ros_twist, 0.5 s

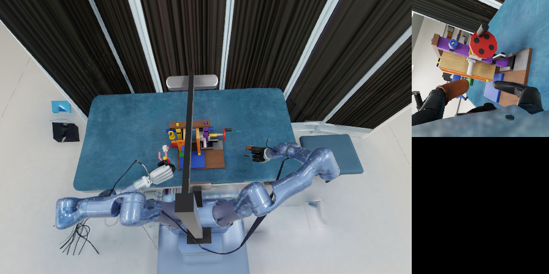R 353 -280 169, 53 84 -12, 22 -28 -94, 31, tips 3 100 112, -8 127 135, -13 79 74, -29 85 66, -47 88 59. L 264 167 194, 73 -2 -69, 10 -99 13, 19, tips -3 103 110, 14 124 133, 23 76 91, 36 82 75, 55 87 71. Camera -157 -29 1265, 47 -2 -88, -5 -100 -1

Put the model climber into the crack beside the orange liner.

right_twist: {linear: {x: 0.000, y: 0.000, z: 0.000}, angular: {x: 0.00, y: 0.00, z: 0.00}}
right_gripper: {position: 0.036}
right_thumb: {thumb_x: 0.000, thumb_y: 0.000, thumb_z: 0.000}
right_index: {index_x: 0.000, index_y: 0.000, index_z: 0.000}
right_middle: {middle_x: 0.000, middle_y: 0.000, middle_z: 0.000}
right_ring: {ring_x: 0.000, ring_y: 0.000, ring_z: 0.000}
right_little: {little_x: 0.000, little_y: 0.000, little_z: 0.000}
left_twist: {linear: {x: -0.034, y: -0.127, z: 0.005}, angular: {x: 0.11, y: -0.65, z: -0.01}}
left_gripper: {position: 0.000}
left_thumb: {thumb_x: 0.000, thumb_y: 0.000, thumb_z: 0.000}
left_index: {index_x: 0.000, index_y: 0.000, index_z: 0.000}
left_middle: {middle_x: 0.000, middle_y: 0.000, middle_z: 0.000}
left_ring: {ring_x: 0.000, ring_y: 0.000, ring_z: 0.000}
left_little: {little_x: 0.000, little_y: 0.000, little_z: 0.000}
